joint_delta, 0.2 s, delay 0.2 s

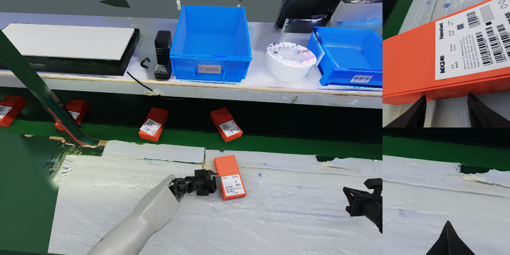R joints 37 -20 -29 109 -16 -26 25, 363 -513 119, 79 3 -61, 5 -100 1, 0. L joints 2 26 -42 -91 -19 1 33, 439 -48 28, 30 -78 -55, -92 -9 -38, 45. Torso joints -205. Base. Head 0 55. Camera 160 61 826, 57 0 -82, -1 -100 0

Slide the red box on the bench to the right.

L522450476529476528486499 B500500502 E500501
